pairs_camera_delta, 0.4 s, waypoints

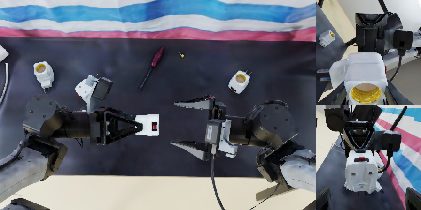R 44 40 687, -99 -11 5, 10 -98 -17, 80. L -45 42 692, 100 0 -1, -1 12 -99, 36. Camera 855, -2 -36 -93

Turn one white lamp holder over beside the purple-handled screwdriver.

R: position x=-1 y=+1 z=+0 rotation rx=+0.5 ry=+0.0 rz=-0.1 grip=-1 | L: position x=+0 y=-2 z=-4 rotation rx=+1.7 ry=+0.4 rz=-0.1 grip=-36
